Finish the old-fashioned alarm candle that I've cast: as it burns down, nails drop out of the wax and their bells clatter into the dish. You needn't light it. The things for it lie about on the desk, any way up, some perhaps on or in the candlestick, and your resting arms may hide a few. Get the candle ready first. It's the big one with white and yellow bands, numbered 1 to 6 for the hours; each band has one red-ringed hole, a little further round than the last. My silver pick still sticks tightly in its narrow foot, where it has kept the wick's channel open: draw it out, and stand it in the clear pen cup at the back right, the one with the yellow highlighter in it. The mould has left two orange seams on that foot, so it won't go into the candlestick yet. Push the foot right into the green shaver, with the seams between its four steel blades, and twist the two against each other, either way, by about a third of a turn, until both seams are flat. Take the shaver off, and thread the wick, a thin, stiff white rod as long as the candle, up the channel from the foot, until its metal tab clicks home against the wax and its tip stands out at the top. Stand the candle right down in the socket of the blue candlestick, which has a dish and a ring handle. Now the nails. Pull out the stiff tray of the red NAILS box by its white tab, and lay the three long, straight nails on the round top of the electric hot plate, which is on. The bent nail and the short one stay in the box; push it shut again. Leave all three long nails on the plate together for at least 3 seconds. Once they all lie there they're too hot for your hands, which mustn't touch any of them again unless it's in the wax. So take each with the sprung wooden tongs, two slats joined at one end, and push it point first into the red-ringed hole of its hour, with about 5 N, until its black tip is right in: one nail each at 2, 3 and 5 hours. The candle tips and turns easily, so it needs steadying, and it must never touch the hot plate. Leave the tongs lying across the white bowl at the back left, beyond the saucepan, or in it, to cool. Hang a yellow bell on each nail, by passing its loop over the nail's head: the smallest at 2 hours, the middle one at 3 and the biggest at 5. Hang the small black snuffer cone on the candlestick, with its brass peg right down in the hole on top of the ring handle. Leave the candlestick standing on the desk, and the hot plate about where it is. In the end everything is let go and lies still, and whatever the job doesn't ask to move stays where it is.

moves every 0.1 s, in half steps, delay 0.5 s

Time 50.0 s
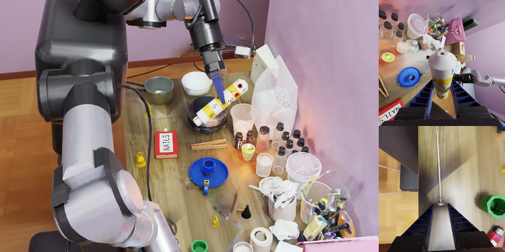C542 R479774421492590542598500519022e464650369 L526702497530563429485429431040e468679594

hold
hold
hold
hold
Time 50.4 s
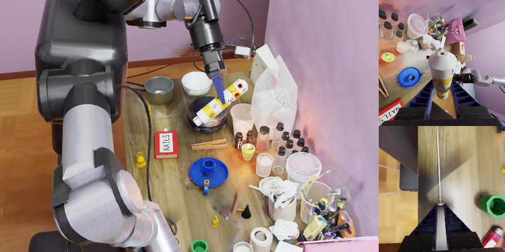C542 R479774421492591542598499519017e464650369 L526702497530563429485429431040e468679594

R500478500 L503518510494486505490
R500454500 L506534521489472510490
R515442512500504500490 L503544528489468514490
R528442520499510498490 L505540527488468513490
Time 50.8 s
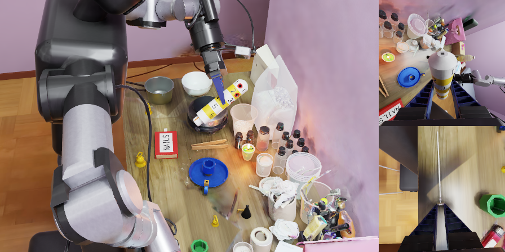C542 R479774421492590542598500519017e464648369 L526702497530563429485429431040e467680595

R543446528500514496490 L504540525488468513490
R549452531501516497490 L501540524488470513490
R536468522501510497490 L500524513492482506490
R536468522501510497490 L501524515493480508490
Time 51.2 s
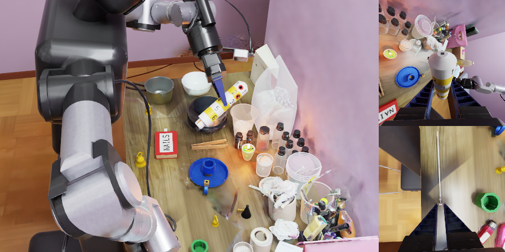C542 R479767421493591541599501516017e464643369 L528707500538561430501424434040e461683596

R545460527500514500490 L505530520489472510490
R539468523499508498490 L500526513493482508490
R537468524501508502490 L500524513493482508490
R543460528503512505490 L505530520491472509490e457534477
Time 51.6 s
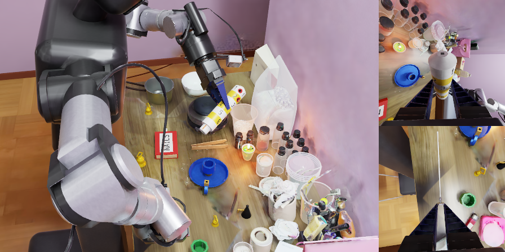C542 R487758425499591541600499506017e466636370 L529715505547559435519421442040e452689596

R542468521502508499490 L498526514492480506490e463528480
R541470520504508503490 L498524514492482506490
R545462527506512508490 L506530521489474510490
R544470520505508502490 L500526513491480509490
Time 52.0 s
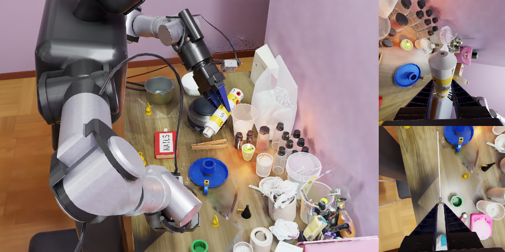C542 R494752429500591541600501497017e467634371 L530720508555559440533419451040e445693594

R538474517505506502490 L502522513495484507490
R534474519507508505490 L503520514494482505490
R538472517508508503490 L500522513495482507490
R529480512505506502490 L500518509494486505490
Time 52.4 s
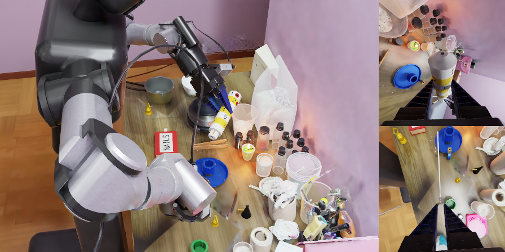C542 R502744434500590543599505489017e468634371 L531726512561558446545419463040e438698590

R521486514503504501490 L503516510494488505490
R514490520 L501516511496488504490
R512494519502502499490 L500514509497490504490
R510494515 L498512505497492504490
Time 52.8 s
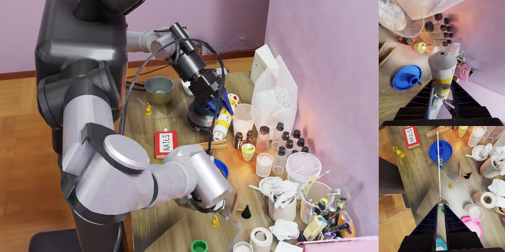C542 R509739438500588547598509483017e470636371 L532730515565559452553420473040e434702587

R508494512 L501510506497492504490
R507494514503500501490 L501510506497492504490
R507494514 L501510506497494504490
R508494512 L499510507497494504490
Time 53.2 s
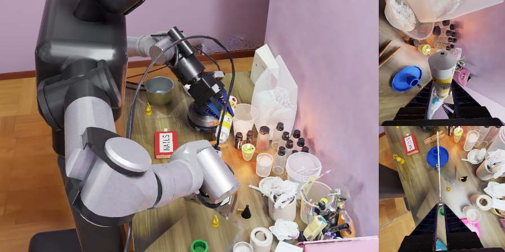C542 R512738440500588548598510481017e471638372 L532733517567559455557420480040e431704583

R506496508 L500506504e491508487
R504498504 Le494506487
R504498503
R504498503
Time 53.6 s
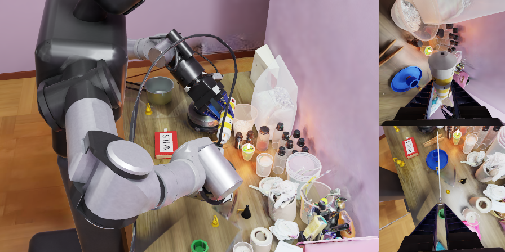C542 R513737443500587549597511481017e472639372 L533735518568560458560421485040e429706581

R504498503
hold
hold
hold
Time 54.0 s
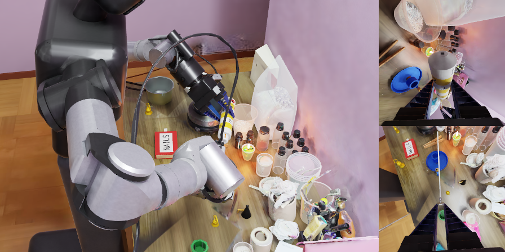C542 R513737443500587549598511481017e473640372 L533735519568560458560422486040e428706580

hold
R509508500504498500490
R519516502506494499490
R522520500506494499490
R522518504506494499490
R516510514
R508502525
